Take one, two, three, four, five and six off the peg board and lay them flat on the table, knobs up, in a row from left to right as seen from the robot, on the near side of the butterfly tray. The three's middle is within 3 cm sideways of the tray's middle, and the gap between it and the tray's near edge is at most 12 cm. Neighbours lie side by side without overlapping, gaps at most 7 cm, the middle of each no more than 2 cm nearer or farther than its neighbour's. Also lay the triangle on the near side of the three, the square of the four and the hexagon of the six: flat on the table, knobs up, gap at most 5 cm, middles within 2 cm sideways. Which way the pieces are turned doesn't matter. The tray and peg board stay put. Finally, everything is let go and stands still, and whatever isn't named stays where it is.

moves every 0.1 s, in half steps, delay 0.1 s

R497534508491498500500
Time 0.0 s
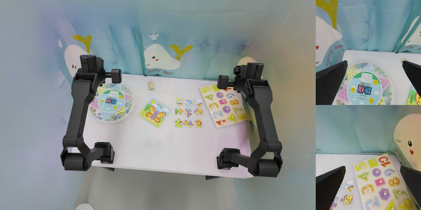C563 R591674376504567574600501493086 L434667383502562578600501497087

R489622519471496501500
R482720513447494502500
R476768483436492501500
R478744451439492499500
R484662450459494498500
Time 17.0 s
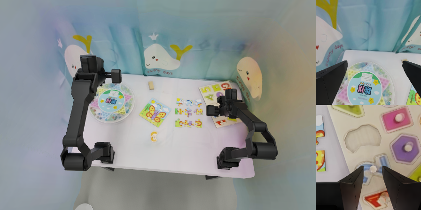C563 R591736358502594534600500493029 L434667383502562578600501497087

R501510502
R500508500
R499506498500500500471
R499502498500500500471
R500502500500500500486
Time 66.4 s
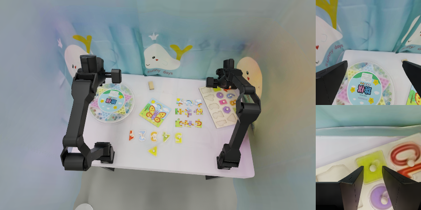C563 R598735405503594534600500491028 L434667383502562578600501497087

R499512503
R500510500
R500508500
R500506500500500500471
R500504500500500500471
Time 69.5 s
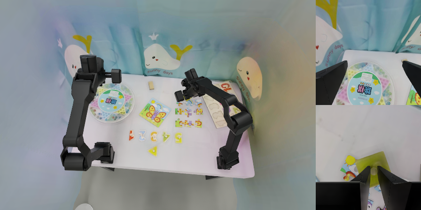C563 R536729378486594531592500540008 L434667383502562578600501497087

R371504336498450501492
R393504330500452500492
R416508327500452500492
R437510330500454500492
R461510341500456500492
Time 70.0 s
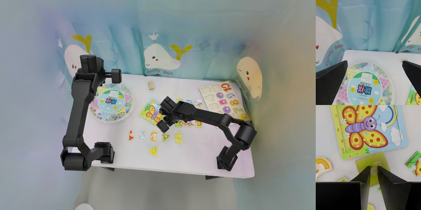C563 R511730336475594522566500575008 L434667383502562578600501497087

R476510353500460500492
R492510372500466500492
R500510393500470500492
R506508414500476500492
R507506438500482500492
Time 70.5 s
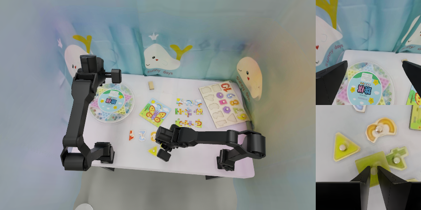C563 R508732305469594514542500591008 L434667383502562578600501497087

R507504465500490500492
R503502487
hold
hold
hold
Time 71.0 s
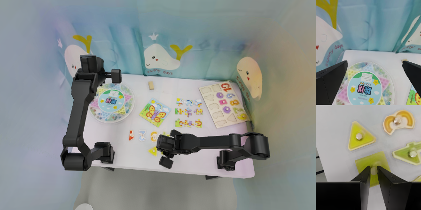C563 R509733301468594513538500593008 L434667383502562578600501497087

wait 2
R500510500
R500518500
R500514500
R500512500
R500514500
R502514499
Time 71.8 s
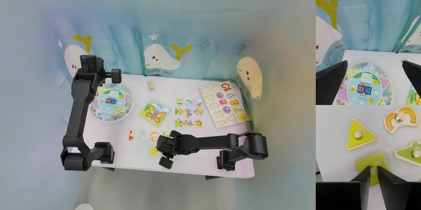C563 R509736301468594513538500592008 L434667383502562578600501497087

R500510500
R500508500
R500506500500500500520
R500504500500500500520
R497500499500500500518
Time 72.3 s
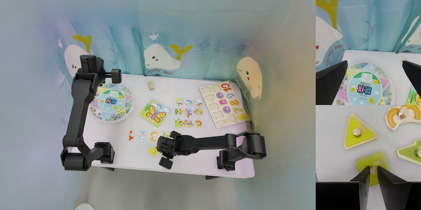C563 R509738301469594513538500592020 L434667383502562578600501497087

hold
R500490500
R500484500
R498474501
R500470500
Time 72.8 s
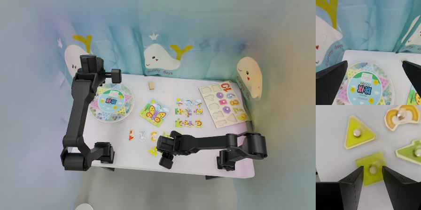C563 R509736301469594513538500592029 L434667383502562578600501497087

R500470500
R499482498
R498492501
hold
hold
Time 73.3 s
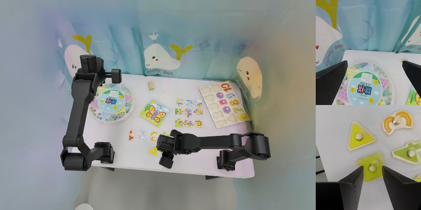C563 R509732301469594513538500592029 L434667383502562578600501497087

hold
R500500504
R503500519500506500500
R507500537500512500500
R514500555500518500500
R523500573500524500500
R532500587500530500500
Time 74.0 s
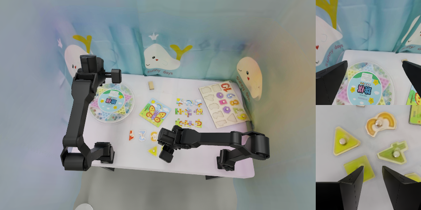C563 R512732310470594516548500588029 L434667383502562578600501497087

R543500599500534500500
R555500605500538500500
R568500609500540500500
R582500611500544500500
R597500608500546500500
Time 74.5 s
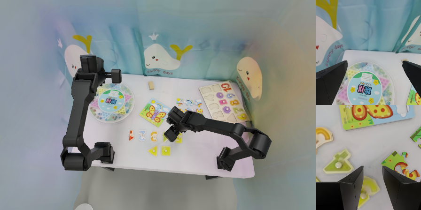C563 R527732338478594526576500565029 L434667383502562578600501497087

R612500603500548500500
R623500593500548500500
R631500582500548500500
R637500568500548500500
R641502555500546500500
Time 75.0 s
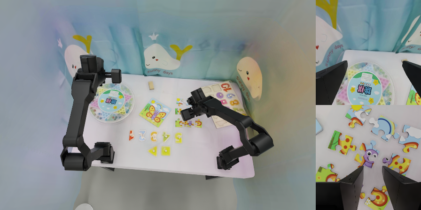C563 R555732359489594532595500532029 L434667383502562578600501497087

R639500540500544500500
R634500527500542500500
R627500512500540500500
R617500502500536500500
R604500497500532500500
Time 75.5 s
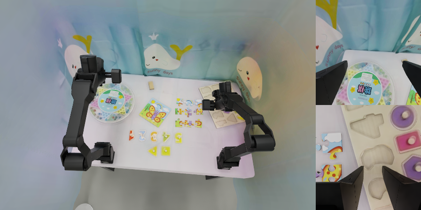C563 R588732366502594534600500495029 L434667383502562578600501497087

R588500492500526500500
R571500489500522500500
R551500490500516500500
R529500495500508500500
R511500499
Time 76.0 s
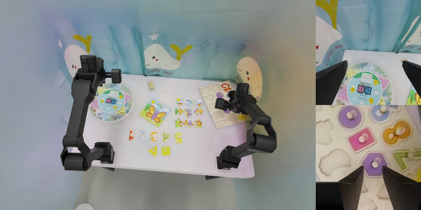C563 R606732364508594533597500475029 L434667383502562578600501497087

hold
hold
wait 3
R500510504
R500516509
R502518508
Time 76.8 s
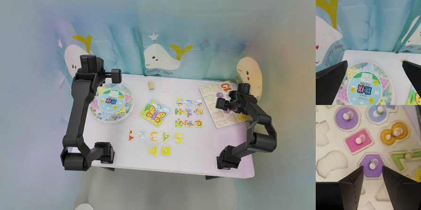C563 R607733365508594533597500475029 L434667383502562578600501497087

R503518505
R502518504
R501514502
R500510500
R499510498
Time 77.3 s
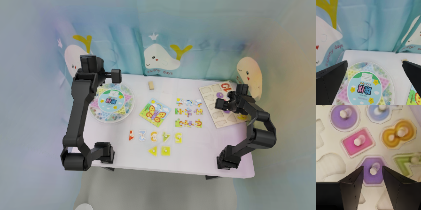C563 R607737366508594533597500475029 L434667383502562578600501497087

R499506498499500498471
R499504498500500500471
R499500498500500500486
R502500499500502500492
R500500500500502500492
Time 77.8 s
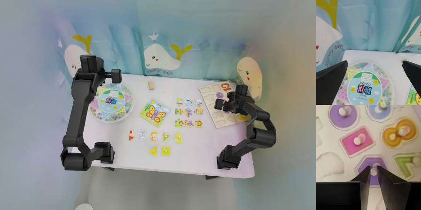C563 R607738366508594533597500475008 L434667383502562578600501497087

R499502498500500500492
R500490500
R499480498
R502472499
R501468502
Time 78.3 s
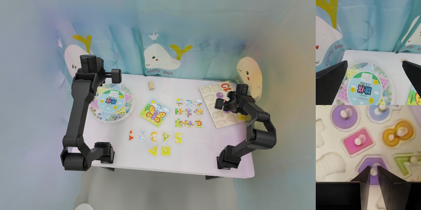C563 R607735366508594533597500475008 L434667383502562578600501497087

R500470500
R500482500
R500494500
hold
hold
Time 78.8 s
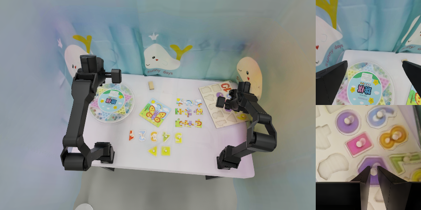C563 R607731366509594533597500475008 L434667383502562578600501497087

R493500499500498500492
R472498498498490501492
R446496496498478501492
R420494488500468500492
R401494476500458500492
R385492463499450498492
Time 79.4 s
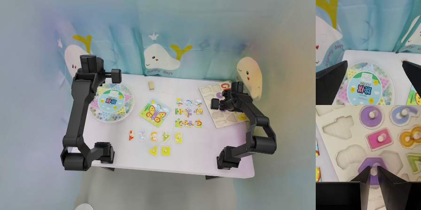C563 R593730363501594534600500495008 L434667383502562578600501497087

R375494451499444498492
R371496435500438500492
R375498420500434500492
R383500404500432500492
R395502394500430500492
